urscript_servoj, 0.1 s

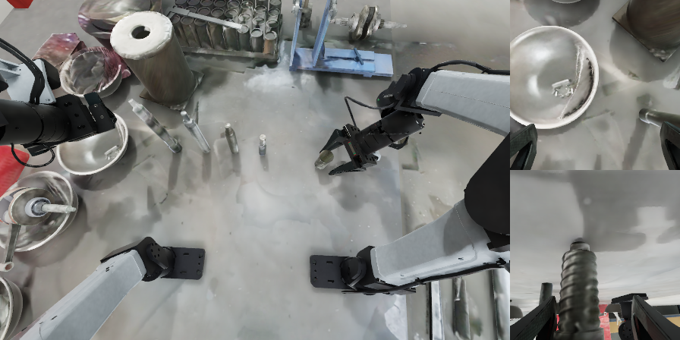R joints -10 110 69 -71 -34 57, 266 -180 60, -21 61 -77, -96 -29 4, 60. L joints 25 68 62 -52 0 0, 271 358 200, 48 23 -85, 42 -91 -1, 97. Camera 77 -5 540, 31 4 -95, 5 -100 -2
servoj([-0.1749, 1.9213, 1.2007, -1.2351, -0.5934, 1.0027]) # right
rq_move(100) # right
servoj([0.4374, 1.1812, 1.0745, -0.8993, -0.0032, 0.0032]) # left
rq_move(3) # left

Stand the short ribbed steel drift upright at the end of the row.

servoj([-0.1347, 1.9352, 1.1412, -1.0763, -0.6136, 1.0776]) # right
rq_move(103) # right
rq_move(1) # left
